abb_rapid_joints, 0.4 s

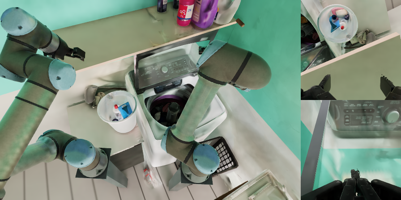R joints 59 -56 106 -186 -43 -35, 758 -348 -188, 79 38 -48, -43 90 1, 1. L joints 71 -127 113 -103 -82 -15, 369 331 65, 47 0 -88, 1 100 0, 88. Camera -175 -47 603, 53 3 -85, 5 -100 -1
T_ROB_R: MoveAbsJ [58.8,-56.2,106.2,-185.8,-42.9,-35.1], vmax, fine, tool0;
T_ROB_R: g_MoveTo 0.7;
T_ROB_L: MoveAbsJ [71.4,-127.1,112.8,-103.1,-82.0,-15.2], vmax, fine, tool0;
T_ROB_L: g_MoveTo 87.6;

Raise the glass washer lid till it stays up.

T_ROB_R: MoveAbsJ [60.7,-53.8,102.9,-187.2,-43.8,-32.4], vmax, fine, tool0;
T_ROB_R: g_MoveTo 0.0;
